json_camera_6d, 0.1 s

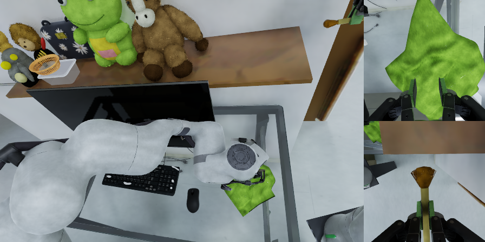R 455 -274 552, 12 56 82, 13 -83 55, 12. L 237 214 827, 26 36 89, 96 1 -28, 41. Camera 910, -24 -57 -79
{"right": {"position": [0.455, -0.274, 0.552], "rotation": [-0.984, -0.038, 0.174, 0.129, -0.827, 0.547], "gripper": 0.012}, "left": {"position": [0.237, 0.214, 0.827], "rotation": [0.110, -0.932, 0.344, 0.959, 0.008, -0.284], "gripper": 0.041}}

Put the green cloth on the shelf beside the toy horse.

{"right": {"position": [0.455, -0.274, 0.552], "rotation": [-0.984, -0.038, 0.174, 0.129, -0.826, 0.549], "gripper": 0.000}, "left": {"position": [0.244, 0.222, 0.835], "rotation": [0.098, -0.930, 0.355, 0.960, -0.006, -0.280], "gripper": 0.041}}
